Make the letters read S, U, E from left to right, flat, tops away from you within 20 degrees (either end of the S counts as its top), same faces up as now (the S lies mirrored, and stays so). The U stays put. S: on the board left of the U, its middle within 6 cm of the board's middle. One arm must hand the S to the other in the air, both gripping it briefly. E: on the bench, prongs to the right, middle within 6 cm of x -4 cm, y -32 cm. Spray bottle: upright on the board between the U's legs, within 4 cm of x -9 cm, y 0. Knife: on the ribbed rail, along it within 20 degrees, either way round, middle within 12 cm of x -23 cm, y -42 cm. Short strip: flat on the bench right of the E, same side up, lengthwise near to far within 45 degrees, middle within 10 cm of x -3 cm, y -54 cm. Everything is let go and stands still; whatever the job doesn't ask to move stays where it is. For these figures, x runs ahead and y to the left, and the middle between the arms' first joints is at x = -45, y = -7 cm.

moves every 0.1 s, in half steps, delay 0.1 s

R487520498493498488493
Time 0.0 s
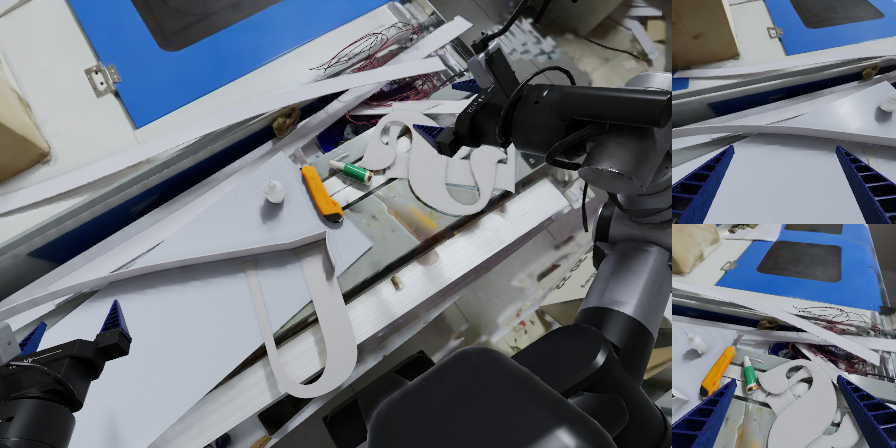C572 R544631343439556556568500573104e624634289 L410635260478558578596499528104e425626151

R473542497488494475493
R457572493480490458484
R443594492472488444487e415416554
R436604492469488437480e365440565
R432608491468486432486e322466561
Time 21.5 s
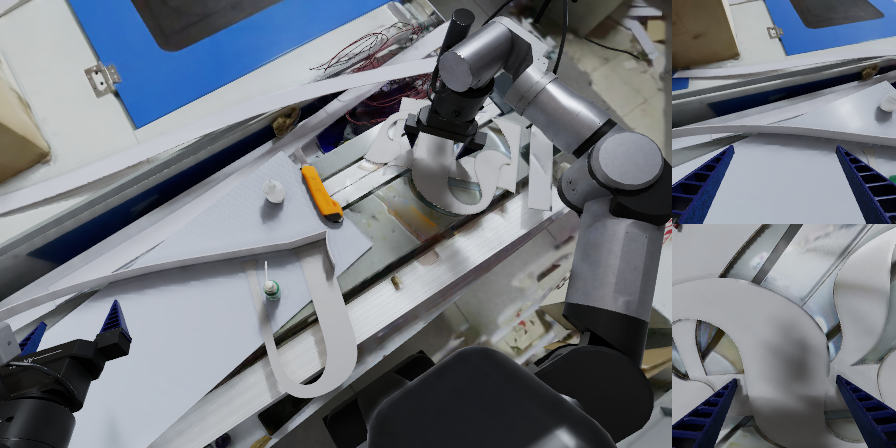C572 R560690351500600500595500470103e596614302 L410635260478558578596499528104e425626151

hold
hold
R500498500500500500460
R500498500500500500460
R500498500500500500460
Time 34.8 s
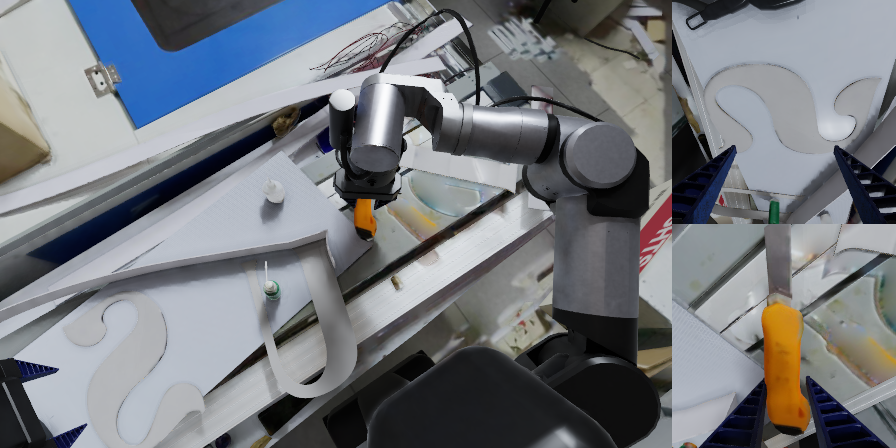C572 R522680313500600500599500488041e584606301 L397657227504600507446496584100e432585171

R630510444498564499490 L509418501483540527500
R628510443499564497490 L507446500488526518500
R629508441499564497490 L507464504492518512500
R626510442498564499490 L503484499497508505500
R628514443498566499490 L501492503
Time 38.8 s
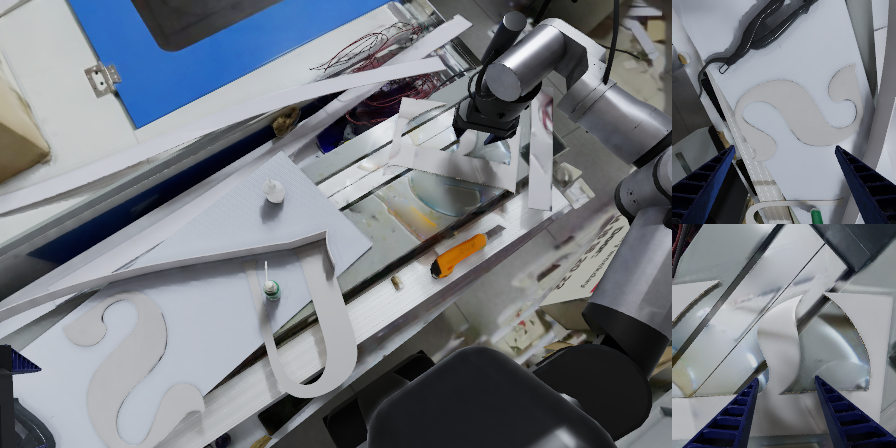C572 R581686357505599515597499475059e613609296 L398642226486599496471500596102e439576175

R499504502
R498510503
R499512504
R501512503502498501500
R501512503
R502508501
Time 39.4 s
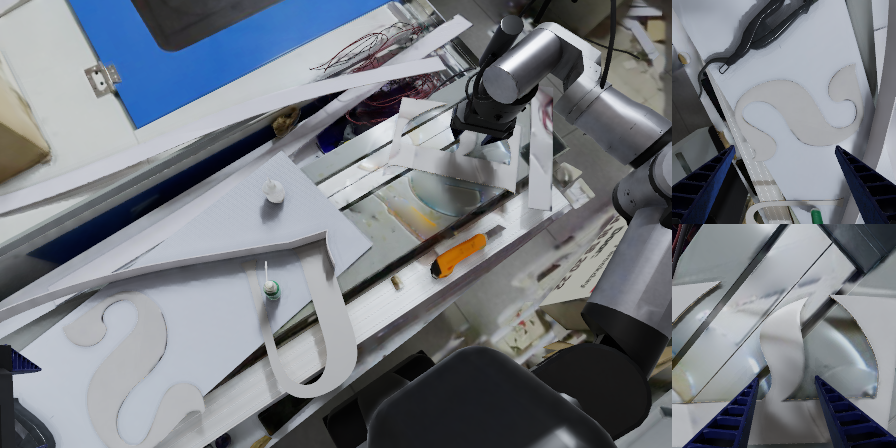C572 R580688358504599516597500475059e612610296 L398642226486599496471500596102e439576175

R500508500
R500510500
R501512498
R500508500
R498510499
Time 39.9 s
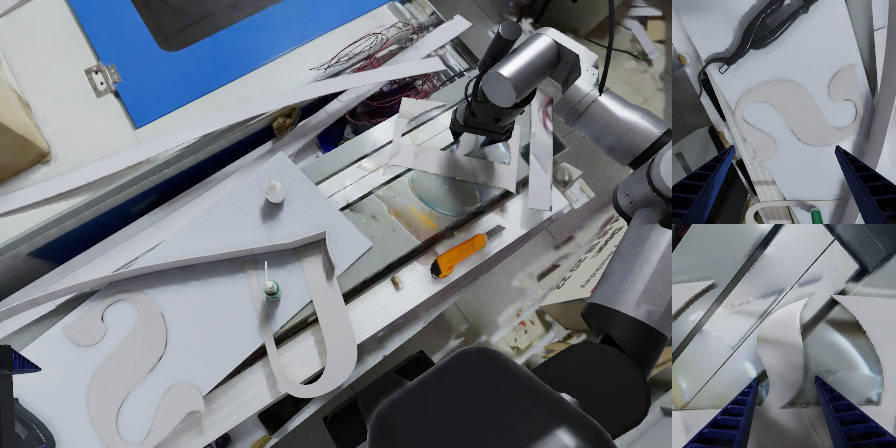C572 R581690358504599516597500475059e613610296 L398642226486599496471500596102e439576175

R500512500
R500500500
R500500500
R500500500
R498498499
R499496497
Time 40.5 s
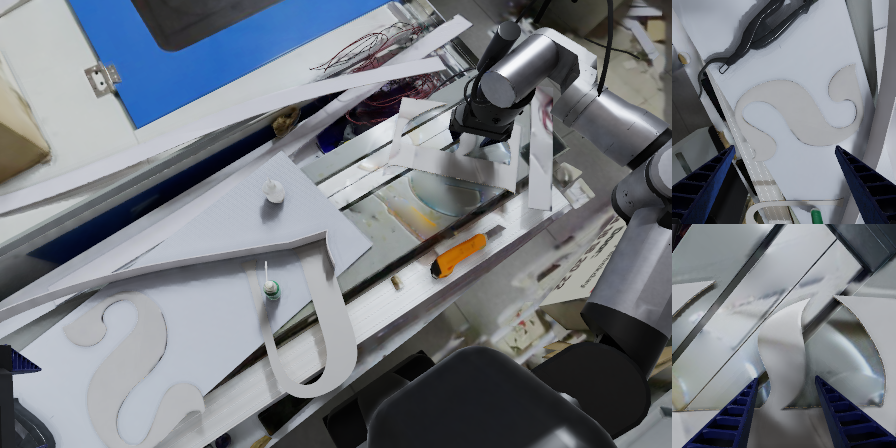C572 R580690358504599516597500475060e613611296 L398642226486599496471500596102e439576175

R498496499
R500496500
R500496500502500501460
R500496500502500501460
R500498500500500500460
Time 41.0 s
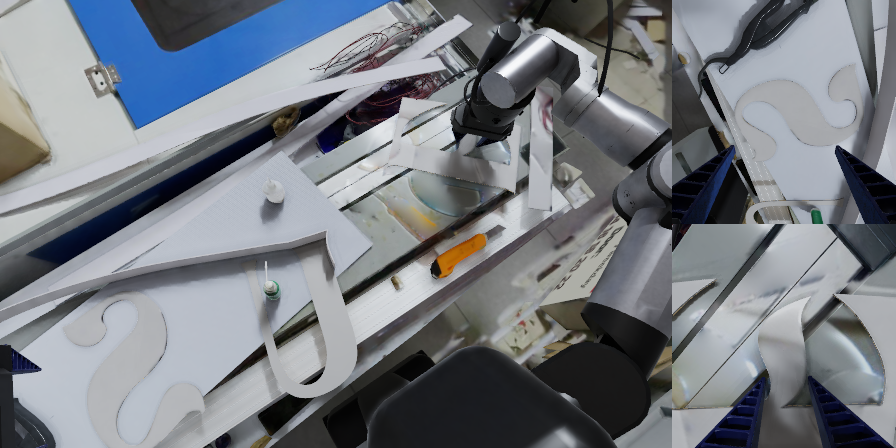C572 R580690358504599517597500476041e613610296 L398642226486599496471500596102e439576175

R500498500500500500464
R499498502500500500464
R499500502500500500464
R500474500
R500450500
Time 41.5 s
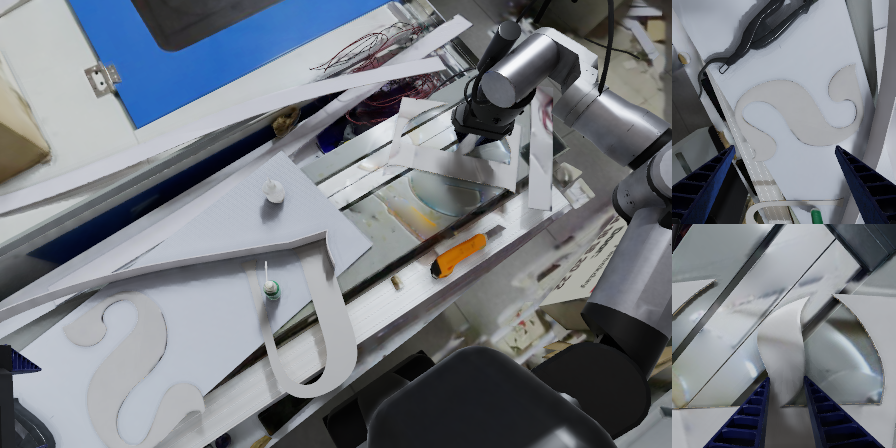C572 R581689358504599516597500476037e613610296 L398642226486599496471500596102e439576175

R498460503
R498486503
hold
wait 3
R479498481500512500490
R456498464500524500490
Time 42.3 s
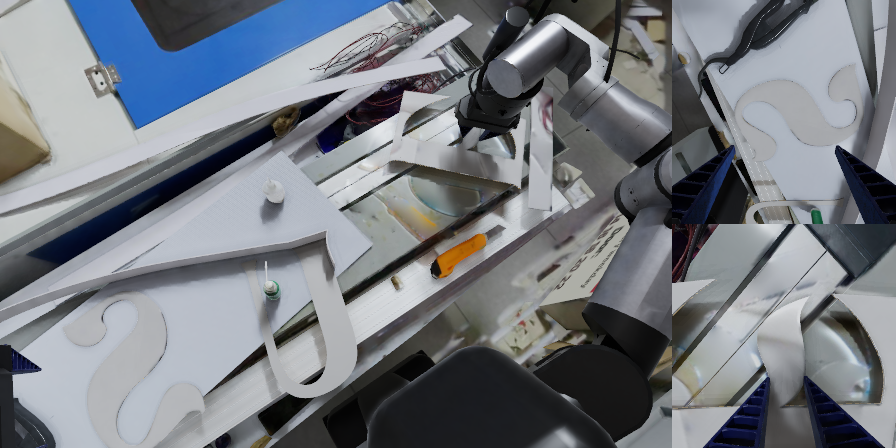C572 R580684357504599516596500473037e612608296 L398642226486599496471500596102e439576175

R426500437500536500490
R407502420500548500490
R394502410498550499490
R395500408498552499490
R403500415498548499490
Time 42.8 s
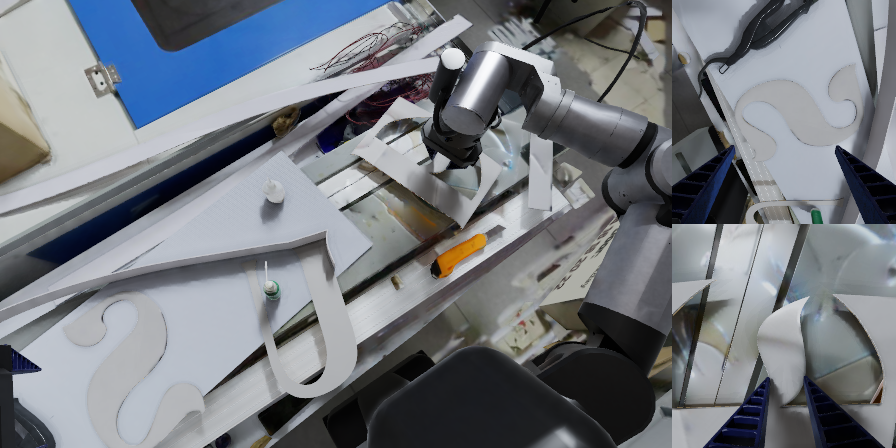C572 R559683339511599513575500434037e607607298 L398642226486599496471500596102e439576175

R410500422498544499490e442512519
R436514444500532500490e455516514
R456526464500518500490
R487534484499508497490
R497536493
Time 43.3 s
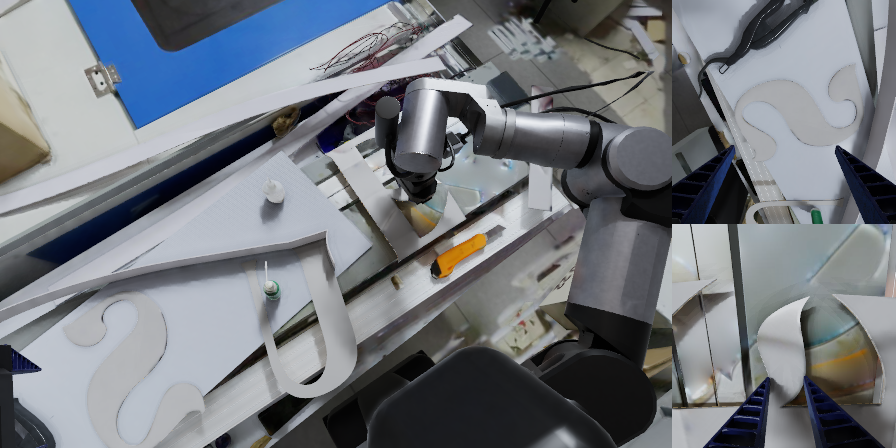C572 R541686325514599508551500414037e596609302 L398642226486599496471500596102e439576175

R503524499500500500522
R499510497500500500522
R501504498500500500518
hold
hold
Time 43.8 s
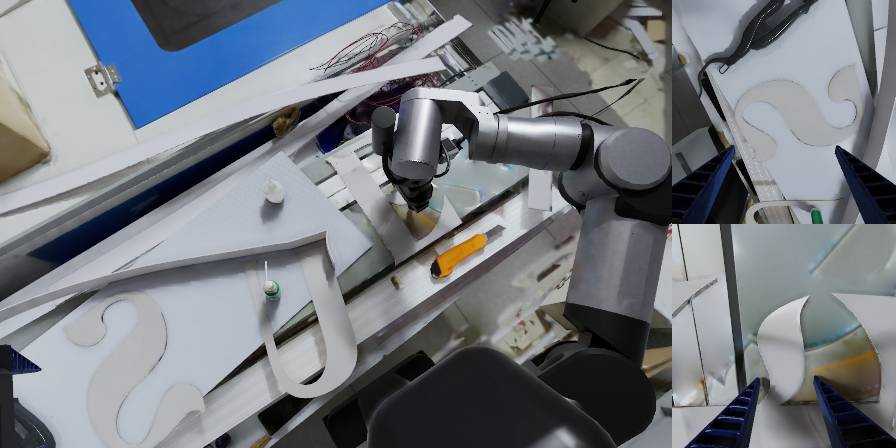C572 R541690324514599508551500414057e596610302 L398642226486599496471500596102e439576175

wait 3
R500476500
R498452499
R537448517502486501500
R582460532502472501500
R612478540501470498507
